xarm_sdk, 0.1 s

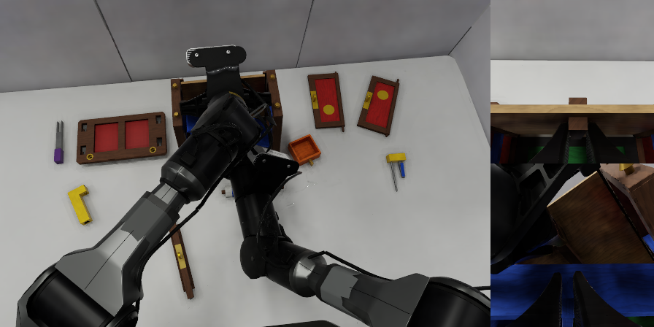R 442 -9 184, 98 13 -12, 3 -81 -58, 8. L 514 7 197, 68 1 -74, 2 -100 0, 12. Camera 156 6 760, 37 -4 -93, -9 -100 1
right.set_servo_cartesian([442.0, -8.9, 184.5, -101.7, -53.4, -73.2])
right.set_gripper_position(66)
left.set_servo_cartesian([514.3, 6.8, 197.4, 179.8, -42.6, 1.3])
left.set_gripper_position(101)

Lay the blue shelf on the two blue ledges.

right.set_servo_cartesian([450.3, -7.8, 182.4, -102.7, -53.4, -71.9])
right.set_gripper_position(0)
left.set_servo_cartesian([514.3, 6.7, 197.4, 179.9, -42.6, 1.3])
left.set_gripper_position(0)
